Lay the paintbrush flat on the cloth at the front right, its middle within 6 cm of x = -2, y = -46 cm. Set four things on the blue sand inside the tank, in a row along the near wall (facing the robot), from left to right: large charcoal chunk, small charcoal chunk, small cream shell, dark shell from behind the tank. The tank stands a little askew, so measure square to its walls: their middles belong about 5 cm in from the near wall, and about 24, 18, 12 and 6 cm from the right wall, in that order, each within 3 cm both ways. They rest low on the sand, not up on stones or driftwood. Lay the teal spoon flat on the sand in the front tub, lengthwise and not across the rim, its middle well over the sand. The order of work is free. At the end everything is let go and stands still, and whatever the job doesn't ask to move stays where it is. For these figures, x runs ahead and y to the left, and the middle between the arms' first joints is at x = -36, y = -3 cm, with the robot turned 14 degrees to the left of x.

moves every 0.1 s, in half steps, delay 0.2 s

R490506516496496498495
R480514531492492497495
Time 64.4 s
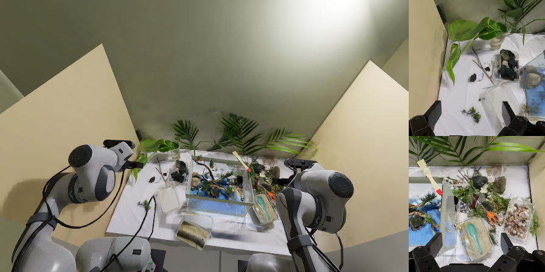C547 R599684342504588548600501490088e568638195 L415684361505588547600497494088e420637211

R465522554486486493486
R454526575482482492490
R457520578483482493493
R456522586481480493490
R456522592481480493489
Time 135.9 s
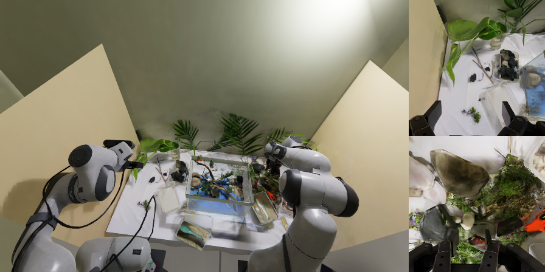C547 R618758400486599500515502401043e593628305 L415684361505588547600497494088e420637211

R511530525501510507500
R510530523501510507500
R507526520501508507500
R505522517501506507500
R503518516501504507500
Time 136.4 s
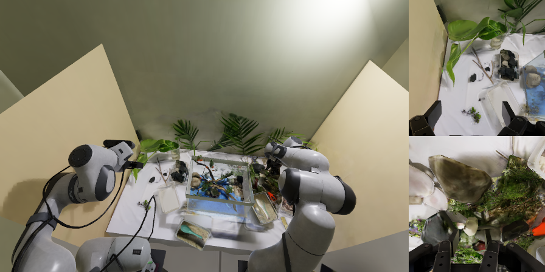C547 R620761402485599500511502401043e594631307 L415684361505588547600497494088e420637211

R502516517501504507500
R500514516501504507500
R502514514501504507500
R501514513501504507500
R501516513501504507500
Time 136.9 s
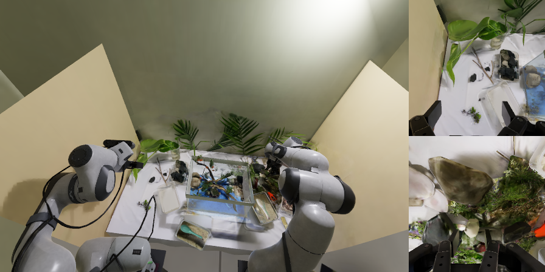C547 R620761403485599501510502400043e594631308 L415684361505588547600497494088e420637211

R501516513501504507500
R501516513500504506500
R499522511501502507500
R498528513501500507500
R498530513501500507500
R496532511501498507500
R495534512502498509500
R493530514504496507500
R493532514504496507500
R491532514504494507500
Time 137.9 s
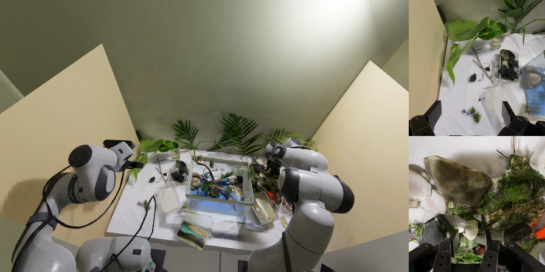C547 R620764402485599500509501400043e595632309 L415684361505588547600497494088e420637211

R492532512502494509500
R491532511504494510500
R492534512504494510500
R491530514505494509500
R491532514504494507500
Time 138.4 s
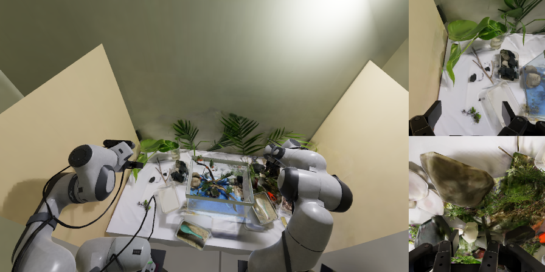C547 R619767402485599500511501401043e595633310 L415684361505588547600497494088e420637211

R491532514504496507500
R492532512502496509500
R494532511502496509500
R494532511502496509500
R493532514505496509500
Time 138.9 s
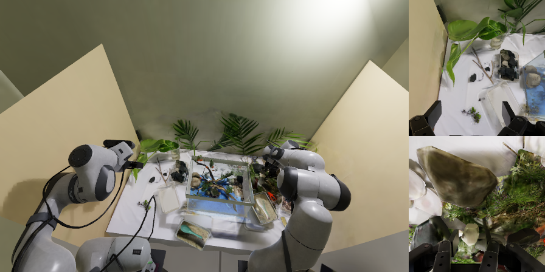C547 R619769402484599500512502401043e595635311 L415684361505588547600497494088e420637211

R492530515505496509500
R493530514505498509500
R492528512502498509500
R494528511502498509500
R492528512502498509500
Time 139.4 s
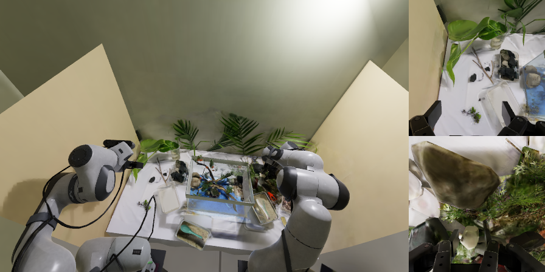C547 R618772403484599500513502401043e596636313 L415684361505588547600497494088e420637211

R493528514504498507500
R493528514504498507500
R493526514504498507500
R493522514502498509500
R495520512502498509500
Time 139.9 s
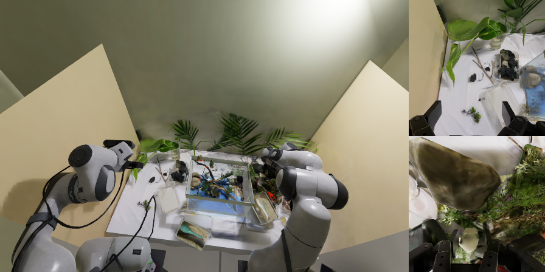C547 R618774402484599500513502401043e596637313 L415684361505588547600497494088e420637211

R495518512502498509500
R495516512504498507460
R495516512504498507460
R495516512502498509460
R494516511502498509469
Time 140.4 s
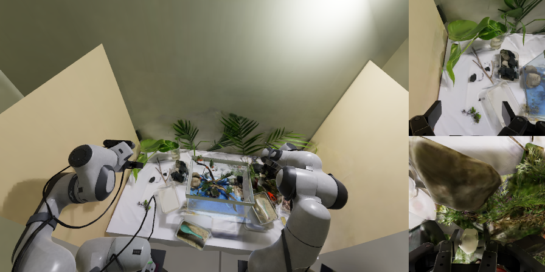C547 R618775402484599500513502401036e596637314 L415684361505588547600497494088e420637211

R494516511502498509479
R494516511502498509486
R494516511502498509486
R494516511502498509486
R495516510502498509490
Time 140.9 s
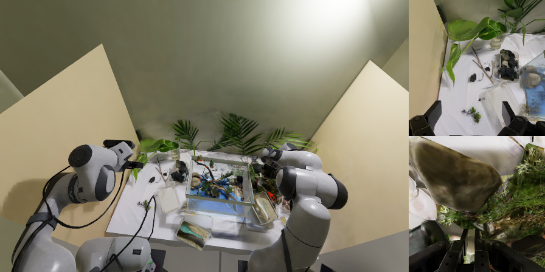C547 R618775403484599500513502401014e596637314 L415684361505588547600497494088e420637211

R497516508501498507490
R497516503
R496516501
R496516498
R496516498
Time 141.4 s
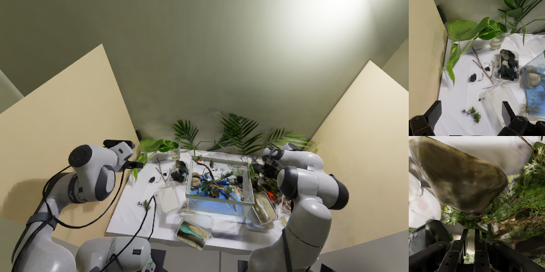C547 R618775404481598502513505401014e597638314 L415684361505588547600497494088e420637211

R496516498
R496516498
R496516498
R496516498
R496516498
R496516498
R500498500
R504478499
R510456499
R514432498
R514422495
R513420491
R509438486
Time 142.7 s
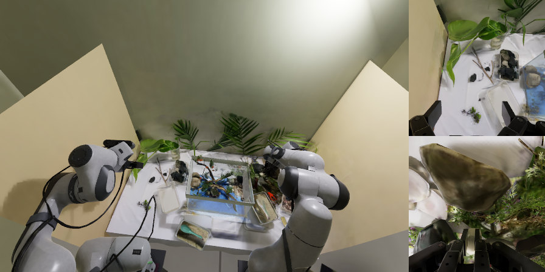C547 R619771406480598502513505401014e598637313 L415684361505588547600497494088e420637211

R507460483
R504478480
R504486480
R504488480
R504488480
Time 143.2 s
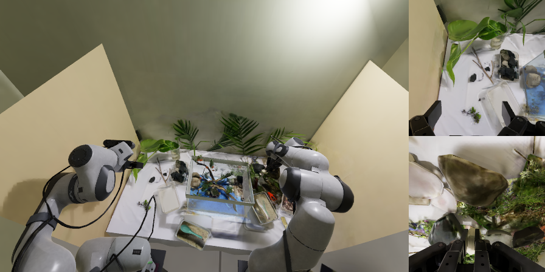C547 R620764407479598503513506401014e597635311 L415684361505588547600497494088e420637211

R504488480
R504488480
R504488483
R502488487
R499492490
R498496491
R498502494
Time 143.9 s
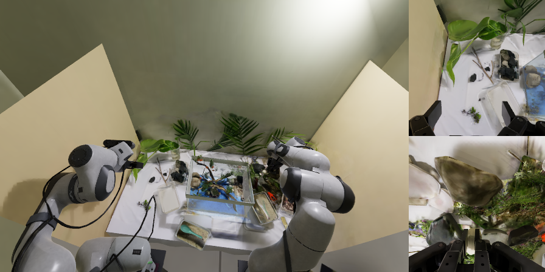C547 R621763405479598502513504401014e597634310 L415684361505588547600497494088e420637211

R498504494
R497506497
R497504497
R497504497
R497504497
R497504497
R497504497
R499504498
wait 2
